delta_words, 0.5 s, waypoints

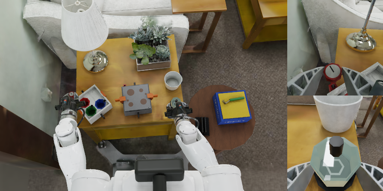R 160 1412 474, -10 65 76, 99 0 13, 64. L -392 1301 494, -15 50 85, 98 0 17, 29. Camera 1423, -1 94 35, 100 1 0

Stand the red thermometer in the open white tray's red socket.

R right 0 close 11 L down 13 away 1 tipaway 0 close 11
